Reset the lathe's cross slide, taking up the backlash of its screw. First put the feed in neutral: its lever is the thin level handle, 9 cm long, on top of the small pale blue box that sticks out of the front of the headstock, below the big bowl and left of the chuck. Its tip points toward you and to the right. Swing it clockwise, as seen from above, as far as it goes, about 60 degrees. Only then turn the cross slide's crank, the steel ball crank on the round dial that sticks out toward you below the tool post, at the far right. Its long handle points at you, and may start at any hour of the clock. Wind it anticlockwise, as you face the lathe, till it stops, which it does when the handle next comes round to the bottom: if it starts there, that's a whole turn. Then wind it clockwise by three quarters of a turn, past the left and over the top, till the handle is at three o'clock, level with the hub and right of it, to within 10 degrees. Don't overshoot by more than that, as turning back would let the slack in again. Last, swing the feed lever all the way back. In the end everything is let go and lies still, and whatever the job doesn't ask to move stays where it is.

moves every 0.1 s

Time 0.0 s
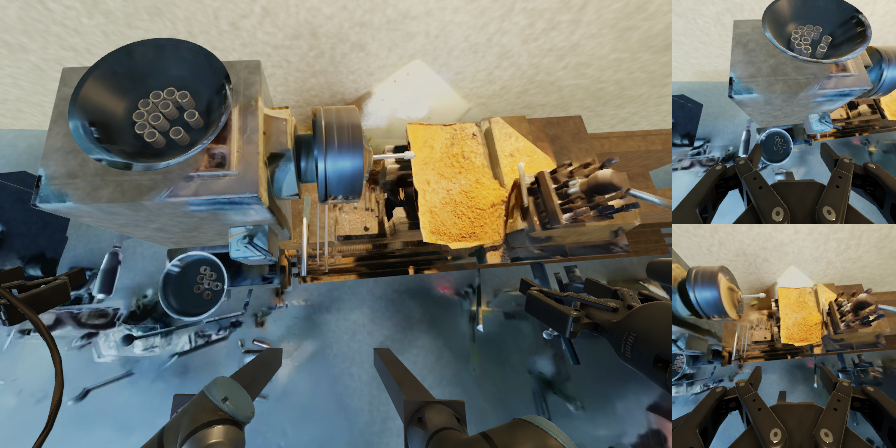C575 R576598257499589545600501500087 L397597260502588547600498498088

R505504495501500500460 L504503501500499500460
R511508491501500500460 L509506502500497500460
R522516481502499500460 L518512503500494500460
R529521475503499500474 L524516504500492500473
R540529465505498500491 L532523505500489500490
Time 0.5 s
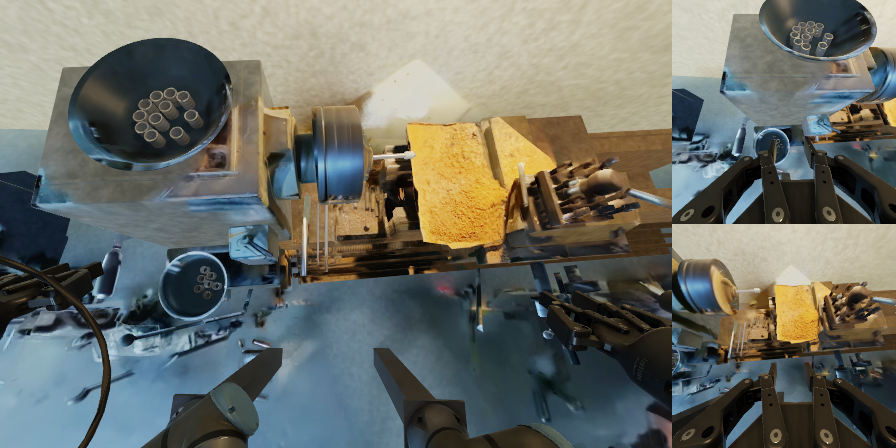C575 R583603252499588547600501501045 L402600261500588547600498504046

R546533461505499500500 L536526506500487500500
R550537457505498500500 L539529507500486500500
R549538458505499500500 L538529507500486501500
R549538458506498500500 L538530507500487501500
R548539459506499500500 L538530507500487500500
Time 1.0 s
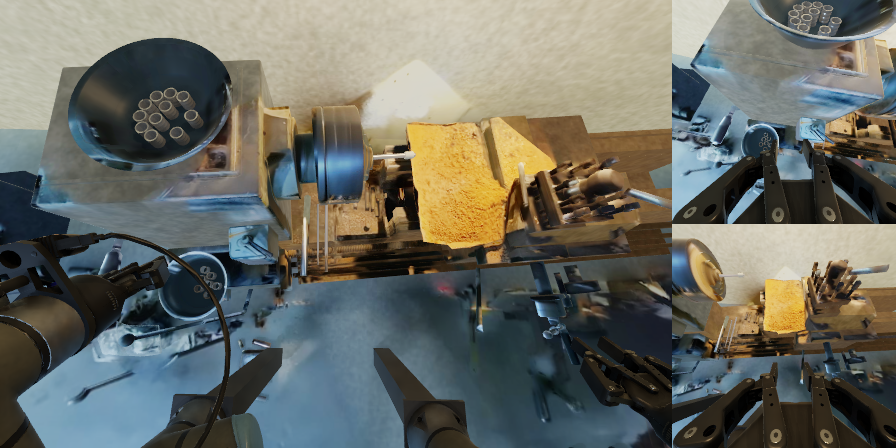C575 R604620234498584554600501503042 L419613264489588546597499524042

R548540459505498500500 L538531508500487500500
R548541460505498500500 L537531508500486500500
R548542460505498500500 L536532508500486501500
R548543461506499500500 L535533508500486500500
R547544461505499501500 L535534508500486500500
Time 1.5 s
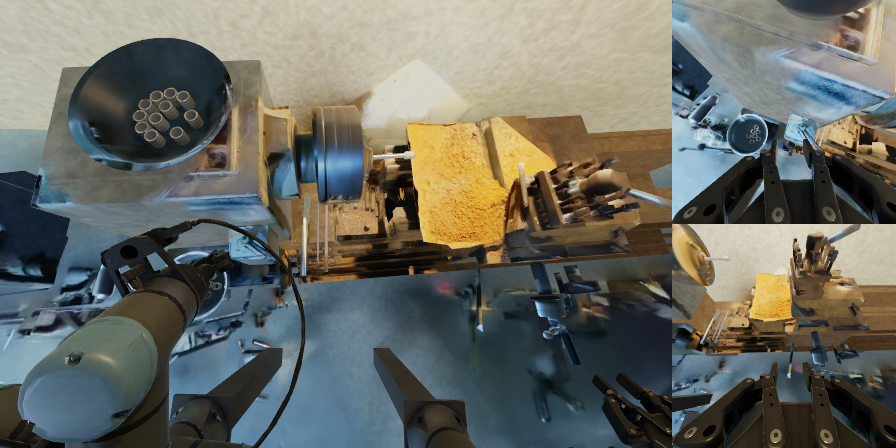C575 R626638215496579561600500506042 L435626268479588543590499544042

R547545462505498501500 L534534508500486500500
R546546463505498500500 L533535509500487501500
R546547465506498499500 L532535510500487501500
R545549466505499500500 L529537511500487500500
R544551467505499500500 L527538511500486500500
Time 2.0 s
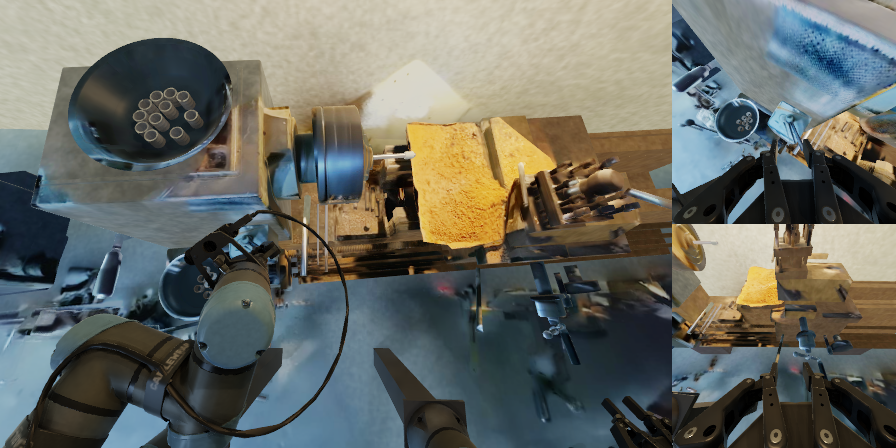C575 R648661197494574567600501509042 L451644272470588536577500564042

R538547472505499500500 L521536511500488500500
R532543477505499500500 L518533510500489500500
R522531486503499500500 L510524508501492500500
R516524490 L507518506501494500500
R508511496 L503508503
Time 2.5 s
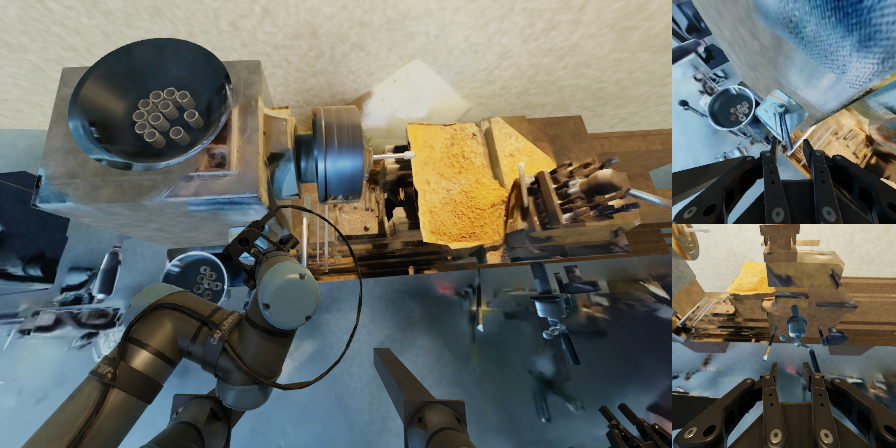C575 R660677189493570571600500510042 L457656276465588532567500574042

R504505498 L502504501
hold
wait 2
R504507500 L497509502
R508514501 L494518504
R515530502 L491521503
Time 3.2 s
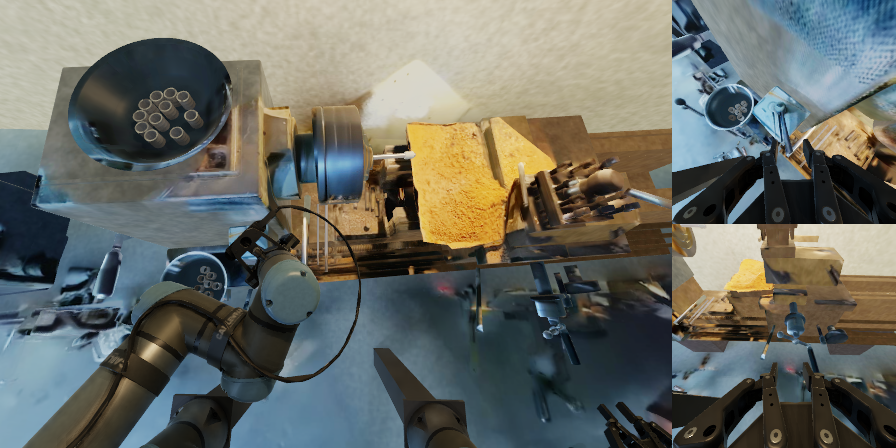C575 R662681189493570571600500510042 L456660277465588533567499574042

R519540502 L491517501
R526556503 L491510495499502500500
R530563504 L491506491499503500500
R533569505 L489502488499509500500
R532568505 L486500488500513500500
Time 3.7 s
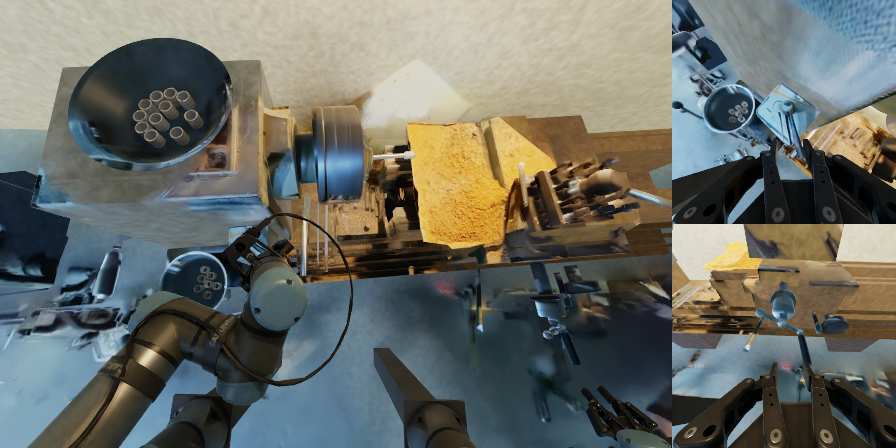C575 R675706191493570571600500510042 L452664274467588534572500570042

R531568507501499501500 L482500489500518500500
R531568509 L480500490500519500500
R526558515 L479500493500520500500
R520548519 L479500495500520500500
R510529523 L482500499500518500500
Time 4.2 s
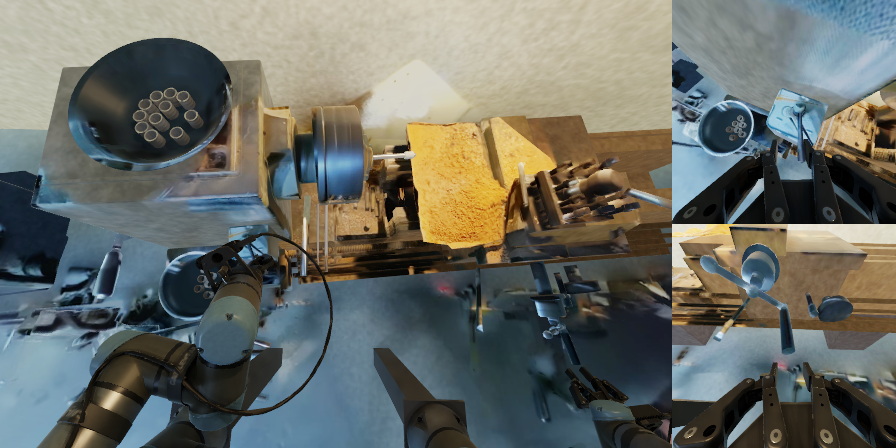C575 R686732197492570571599500511042 L443664271478588542589500545042

R505518524 L484500500500516500500
R501507520 L489500501500512500500
R500505515 L491500501500509500500
R499503507 L496500501500504500500
R499502503 L498500500
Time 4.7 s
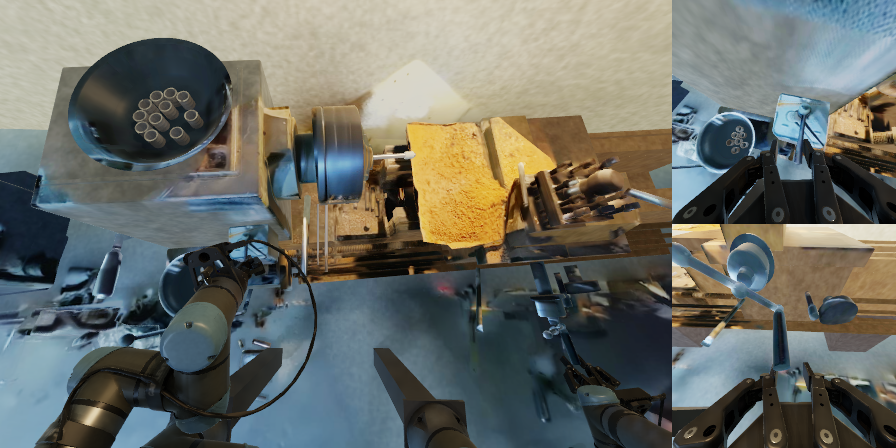C575 R687735204492569572599500511042 L439664272485588545595500532042

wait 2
L499500500
hold
L498500500
hold
L498500500
hold
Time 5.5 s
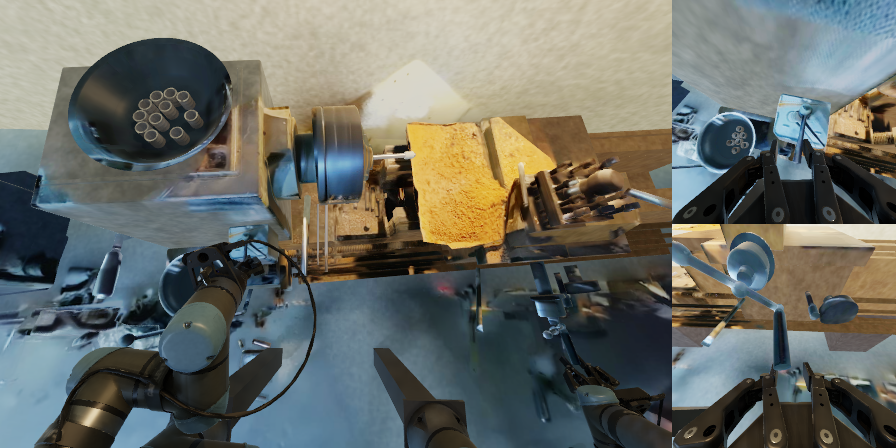C575 R687736204492570571599500511042 L438663272485588545595500532042

L498501500
L498501500
L498500501
hold
L499500501
L498500501
L498500501
hold
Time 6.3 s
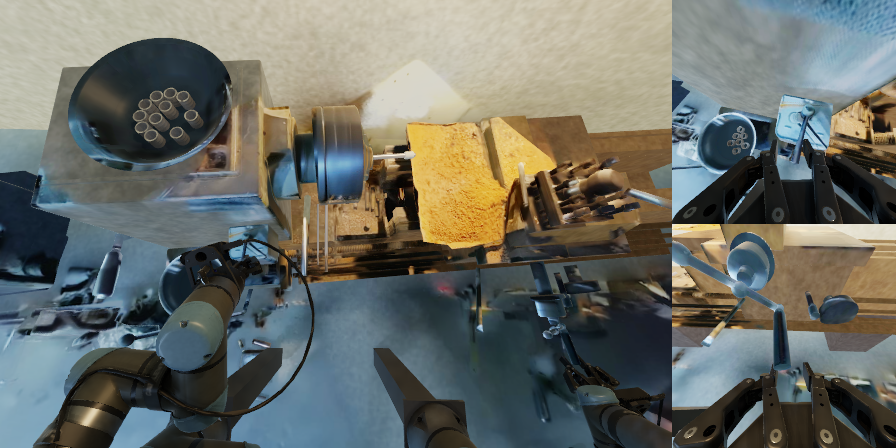C575 R687736204492570571599500511042 L437664272485588545595500532042

L499500500
L498500500
L498500501
L500500500
hold
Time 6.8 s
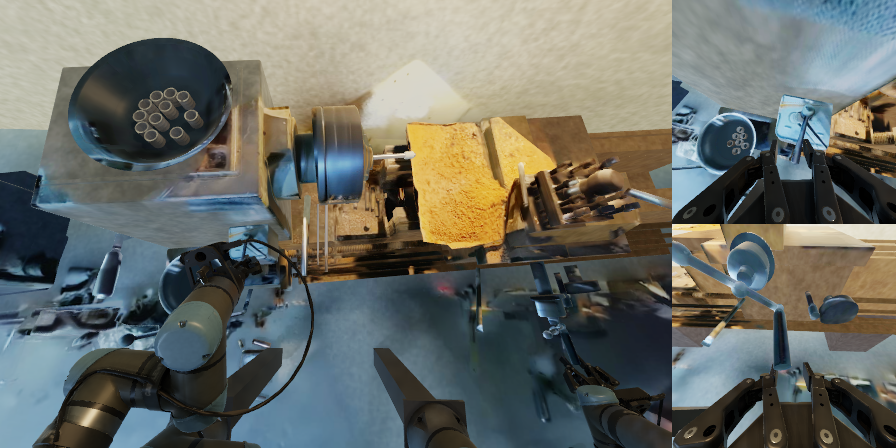C575 R687736204492570571599500511042 L437664272485588545595500531042

L501500499
L501500500
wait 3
R503498500
R506496500
R512490500
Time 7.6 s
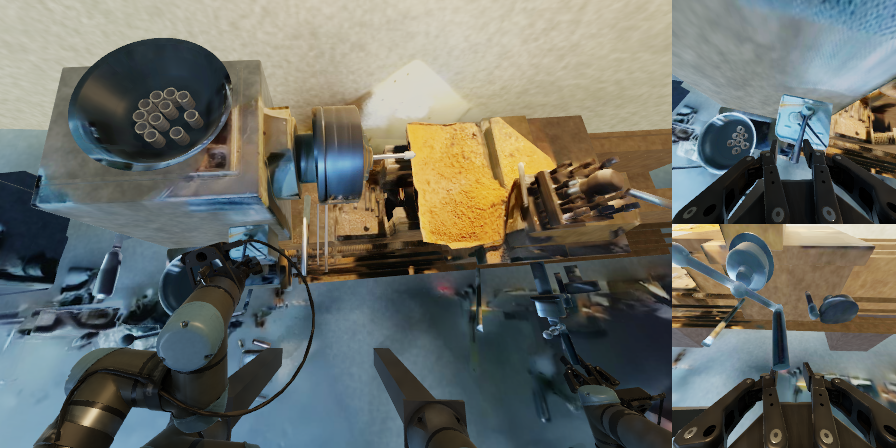C575 R688735204491570571599501511042 L437664272485588545595500532042

R516484501
R519476501
R520472502
R518464502
R515459502
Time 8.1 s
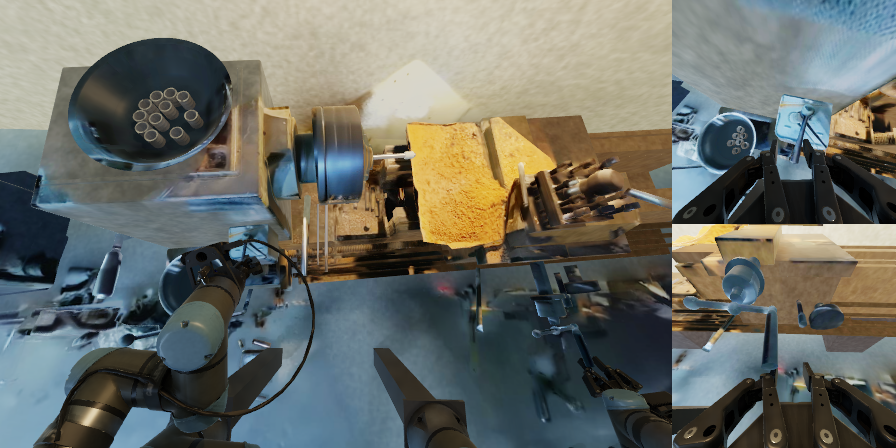C575 R695725204491570571599502511042 L438664272485588545595500532042

R505453501
R498451500
R485451499
R478453498
R469457498
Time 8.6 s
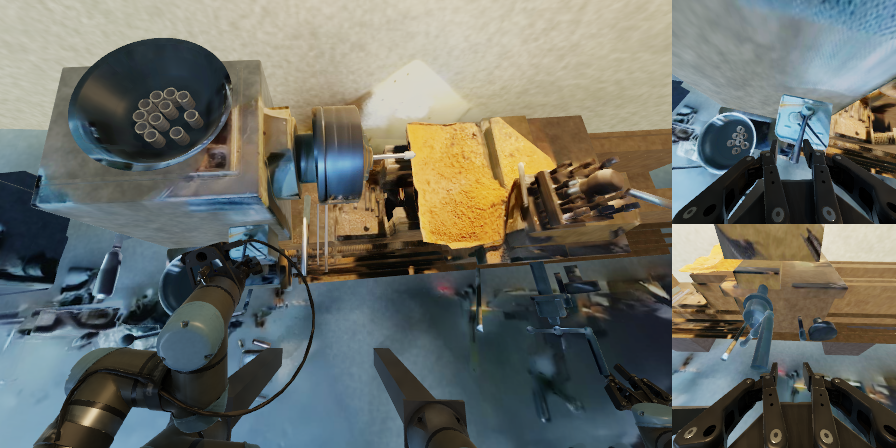C575 R690705203492570571599501511042 L438664272485588545595500532042

R464460497
R458470497
R456478496
R455494496
R456503496
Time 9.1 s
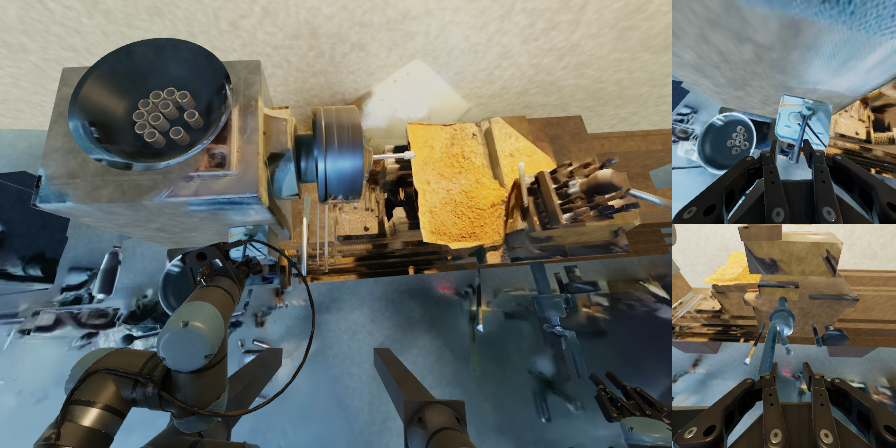C575 R671695201492570571599501511042 L438664272485588545595500532042

R459518496
R462525496
R468535497
R472539497
R483544499
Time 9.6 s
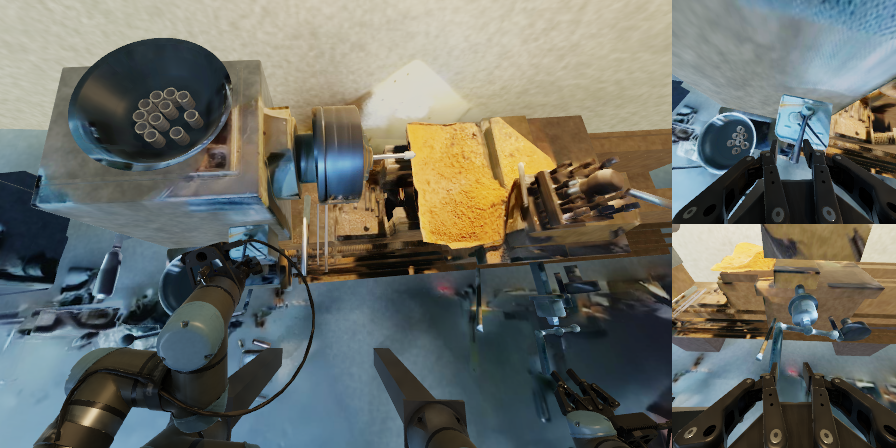C575 R657707200492569571599500511042 L438664272485588545595500532042

R491546499
R505546501
R513544501
R523539502
R526534502
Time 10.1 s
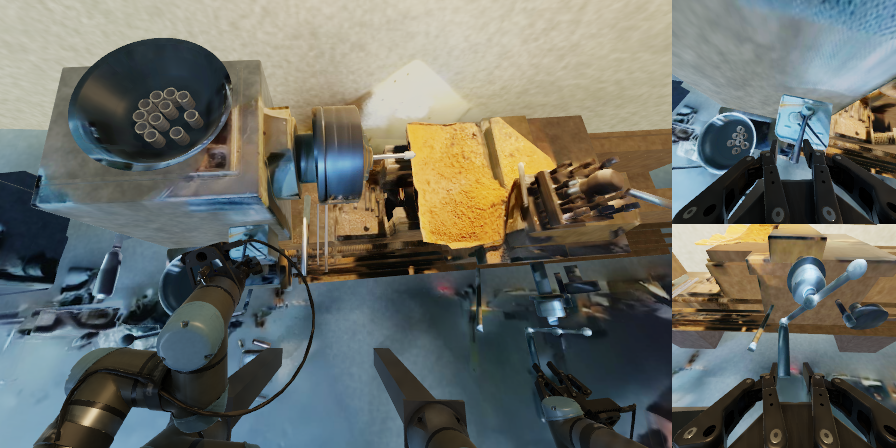C575 R659728200492570571599501511042 L438664272485588545595500532042

R526528503
R524524502
R520518502
R518514501
R512508501
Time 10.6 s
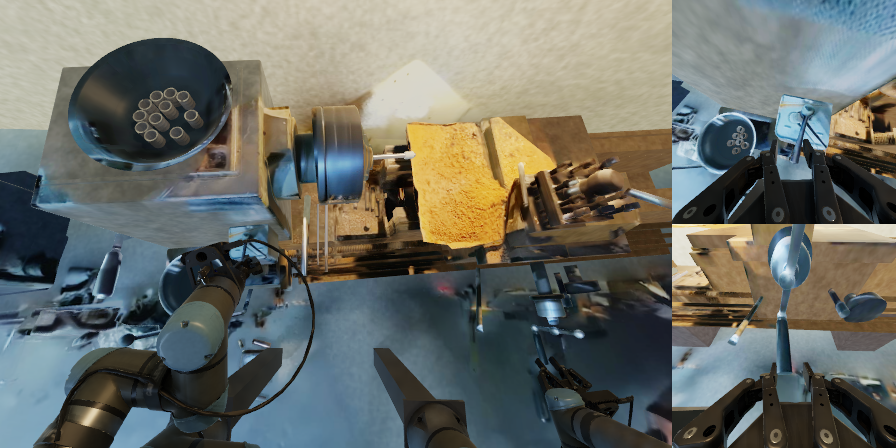C575 R668737201492570571599501511042 L438664272485588545595500532042

R508505500
R504501500
R502500500
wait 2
R502500500
R502500500
R503500500
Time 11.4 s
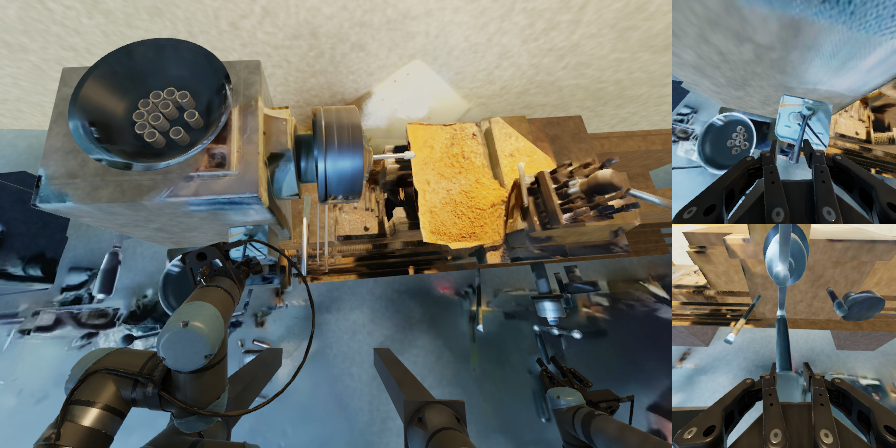C575 R670738202492570571599501511042 L438664272485588545595500532042

R502499500
R503499500
R502499500
R503499500
R503499500
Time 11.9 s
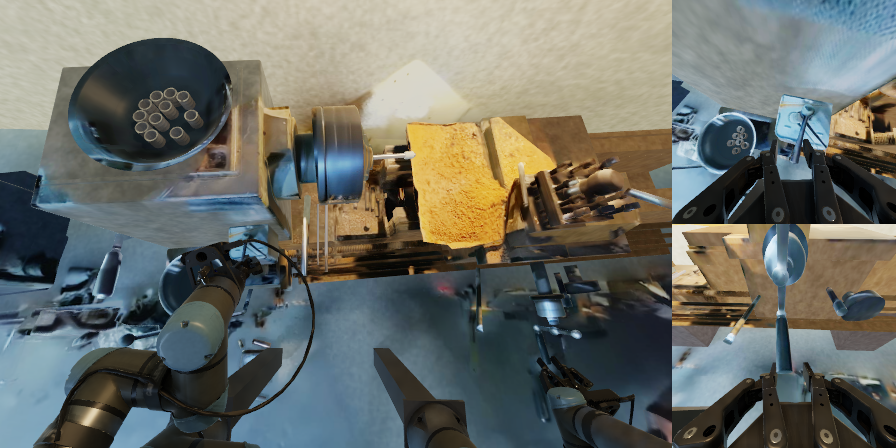C575 R670738202492570571599501511042 L438664272485588545595500532042

R503499500
R503499500
R503499500
R503499500
R503499500
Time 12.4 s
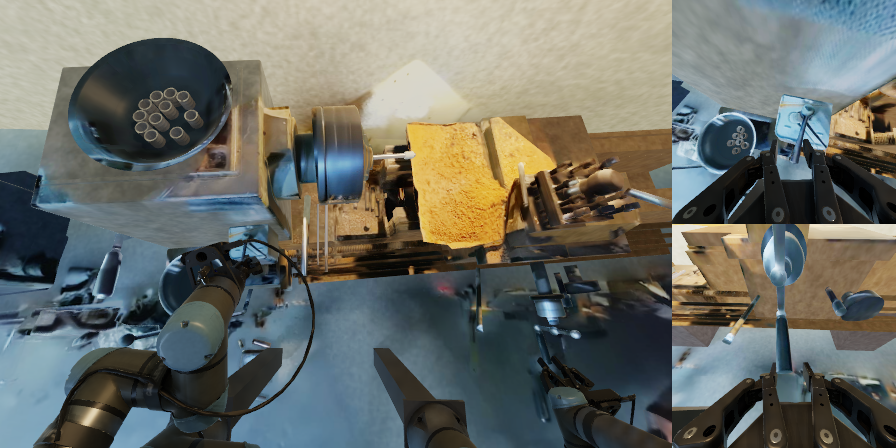C575 R671738202492570571599501511042 L438664272485588545595500532042

R503499500
R500500500
hold
R499500500
hold
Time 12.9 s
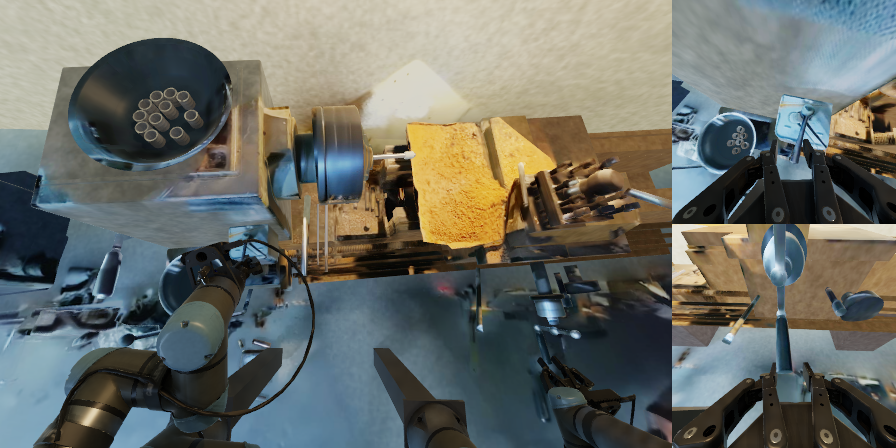C575 R671738202492570571599501511042 L438664272485588545595500532042

hold
hold
hold
R494501500
R487501499
R484502498
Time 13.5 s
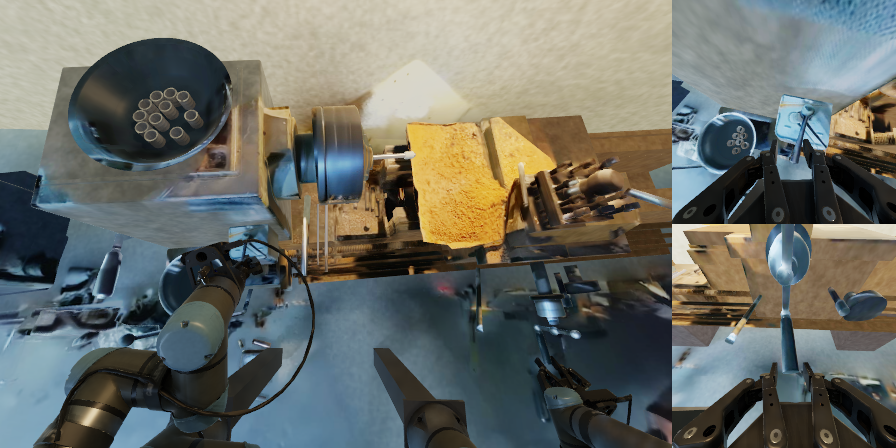C575 R669739202492570571599500511042 L438664272485588545595500532042

R487501498
R487503498
R484504498
R479503498
R476500498
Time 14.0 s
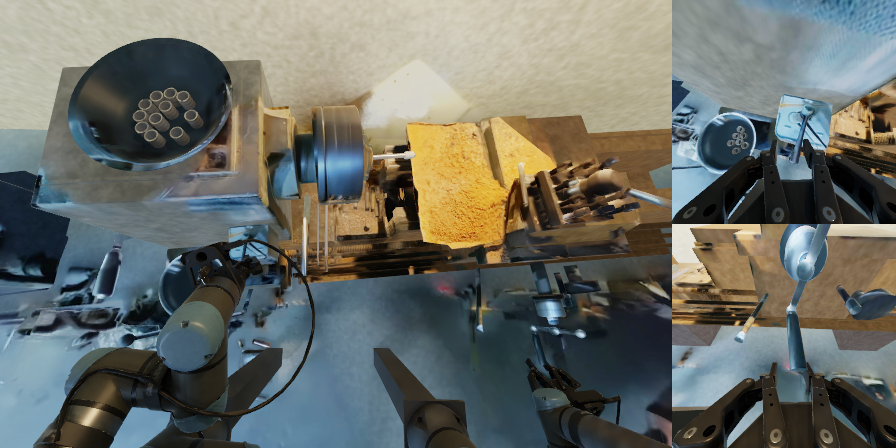C575 R661740201492570571599500511042 L438664272485588545595500532042

R471494497
R468489497
R465479496
R465471497
R470462498
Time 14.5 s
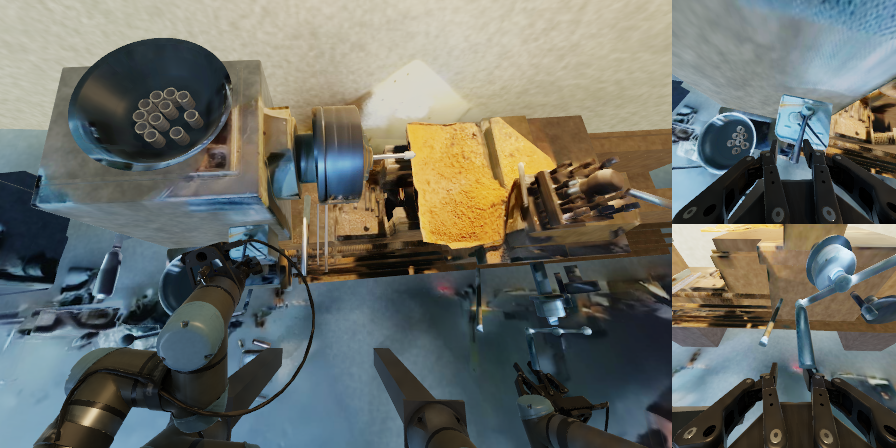C575 R647734199492570571599501511042 L438664272485588545595500532042

R475459499
R487454500
R494453500
R508452501
R515453502
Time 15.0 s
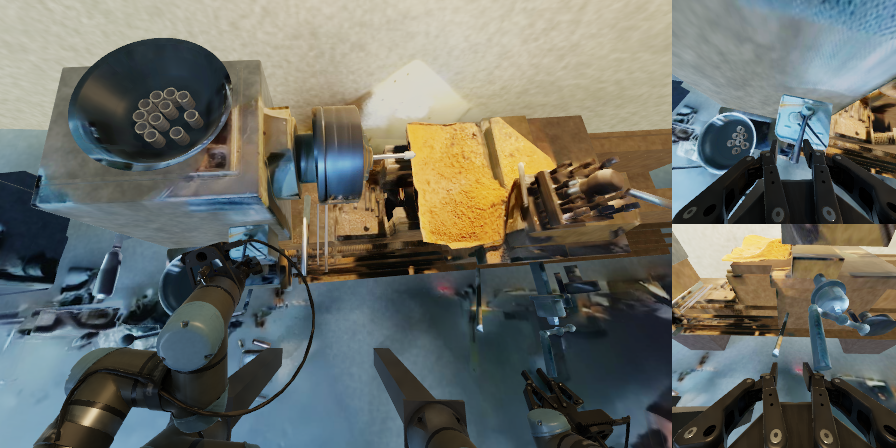C575 R642713198491570571599501511042 L438664272485588545595500532042

R526456504
R532457504
R540462505
R543466505
R546479505
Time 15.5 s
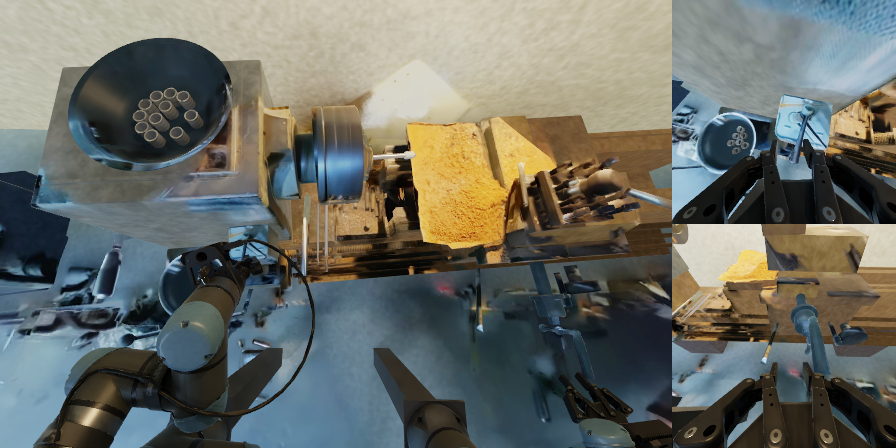C575 R655698200491570571599501511042 L438664272485588545595500532042

R546488505
R545504504
R543513504
R536522503
R530525502
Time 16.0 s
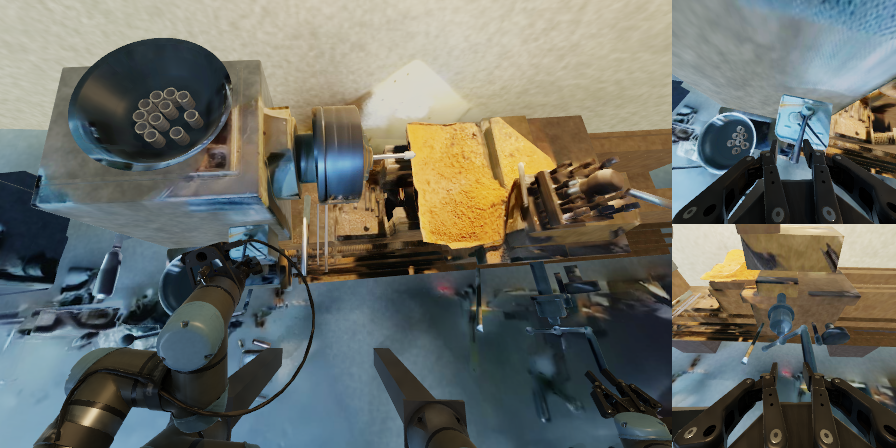C575 R675700202492570571599501511042 L438664272485588545595500532042

R522525502
R518524501
R512519501
R510516500
R505510500
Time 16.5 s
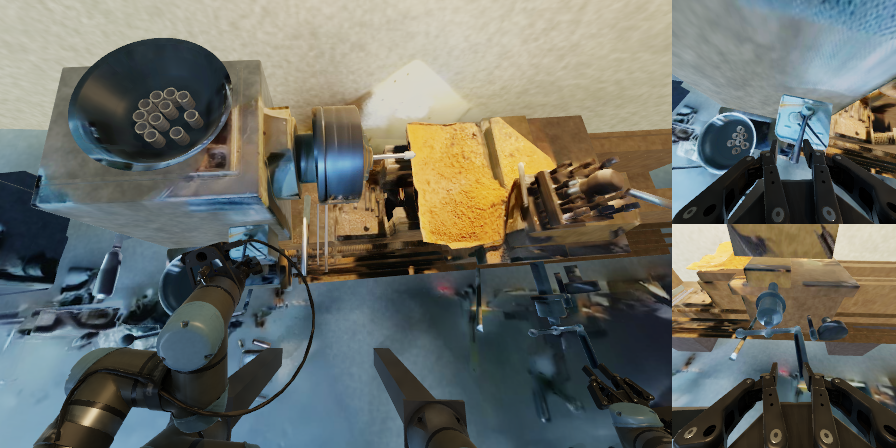C575 R681709203492570571599501511042 L438664272485588545595500532042

R504507500
R502503500
R501501500
hold
hold
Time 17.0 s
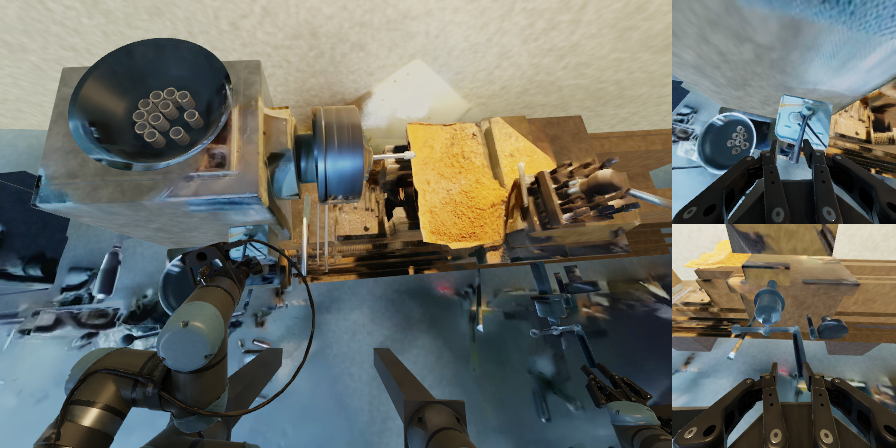C575 R682711203492570571599501511042 L438664272485588545595500532042

R501495498 L508500500500503499500
R501490496 L517500500500505499500
R502480491500501500540 L521500501500503500500
R503474489500501500540 L519500502500499500500
R503466484500500500540 L516500503500491500500
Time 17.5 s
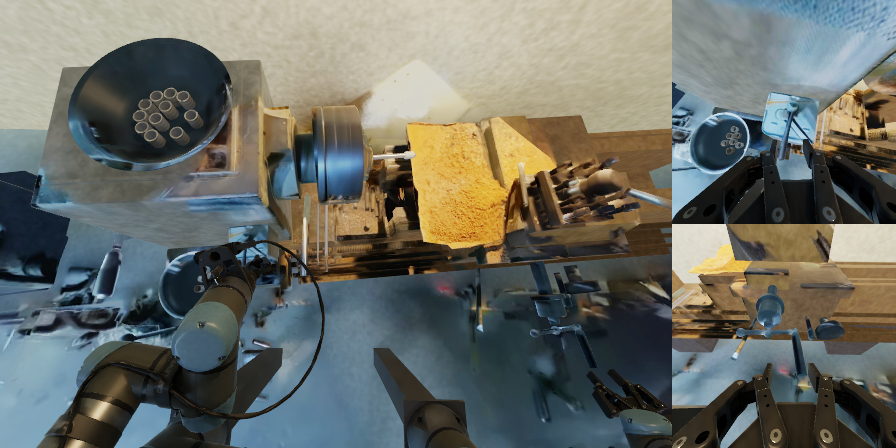C575 R682704200492570571599501510064 L444664272486588545595500530042

R503462481500500500530 L517500503500487500500
R504463480500500499517 L518499507500482500500
R504468482 L519499509500481500500
R503478487 L517499512500480500500
R502483490 L515500511500481501500
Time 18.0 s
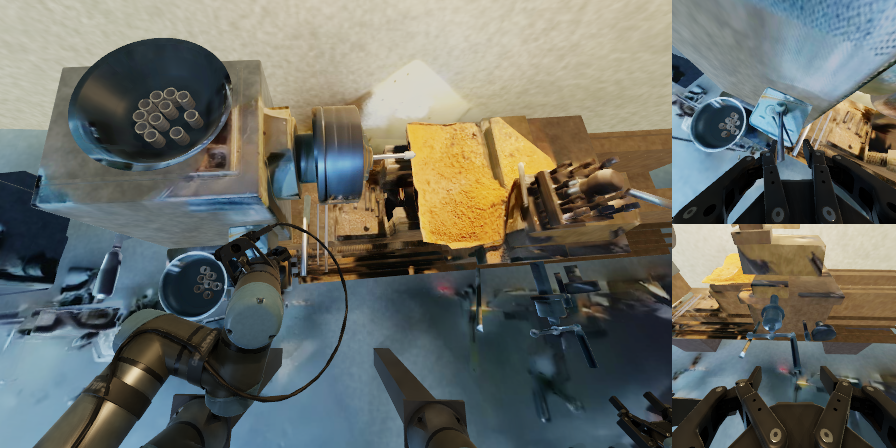C575 R683691193492570571599501510087 L452664275474588540584500555042

R501491495 L511500512500483500500
R501495497 L509500511500484500500
L506500509500488500500
L504500507500491501500
L502500504500496500500
